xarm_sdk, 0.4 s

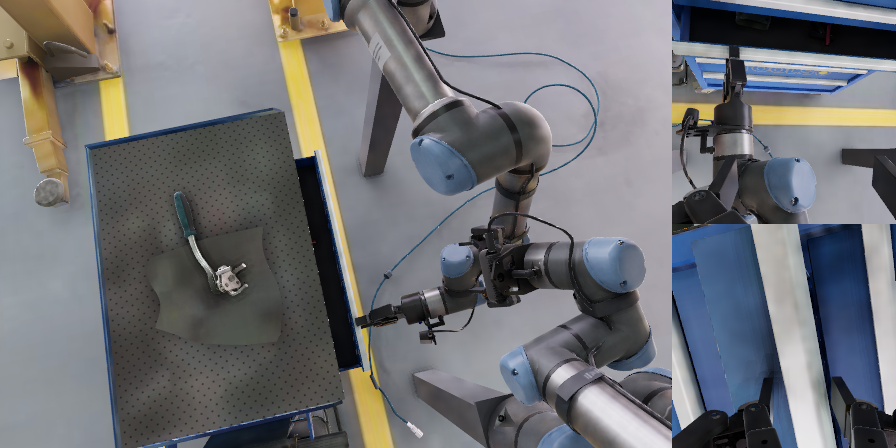R 246 201 -219, 99 5 -14, 14 -18 97, 41. L 36 144 97, 40 -20 -90, 1 -97 22, 88. Camera 314 215 995, -5 -23 -97, -98 21 0
right.set_servo_cartesian([246.0, 200.7, -219.0, 98.0, -10.6, 91.4])
right.set_gripper_position(402)
left.set_servo_cartesian([35.7, 143.9, 97.0, 166.0, -22.7, 5.8])
left.set_gripper_position(849)

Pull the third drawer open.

right.set_servo_cartesian([246.8, 196.1, -217.0, 100.8, -9.3, 90.9])
right.set_gripper_position(531)
left.set_servo_cartesian([35.7, 143.8, 97.0, 166.0, -22.6, 5.8])
left.set_gripper_position(850)
